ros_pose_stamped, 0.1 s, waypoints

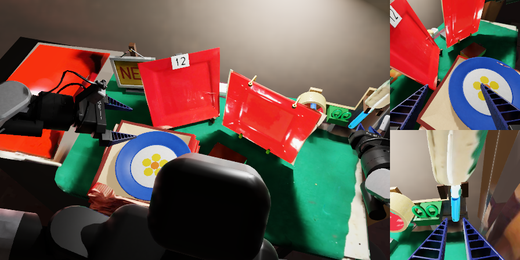R 537 -416 118, 95 -1 -31, -4 -99 -10, 28. L 339 241 189, 41 -78 -47, -88 -47 0, 91. Camera -76 -40 843, 55 13 -83, 24 -97 0
right_pose: {position: {x: 0.5371, y: -0.4157, z: 0.1176}, orientation: {x: -0.807, y: 0.047, z: -0.588, w: 0.026}}
right_gripper: {position: 0.0280}
left_pose: {position: {x: 0.3392, y: 0.2415, z: 0.1892}, orientation: {x: 0.735, y: -0.442, z: 0.440, w: 0.265}}
left_gripper: {position: 0.0914}

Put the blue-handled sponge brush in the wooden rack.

right_pose: {position: {x: 0.5264, y: -0.4142, z: 0.1196}, orientation: {x: -0.807, y: 0.045, z: -0.588, w: 0.025}}
right_gripper: {position: 0.0284}
left_pose: {position: {x: 0.3399, y: 0.2422, z: 0.1899}, orientation: {x: 0.735, y: -0.442, z: 0.441, w: 0.265}}
left_gripper: {position: 0.0921}
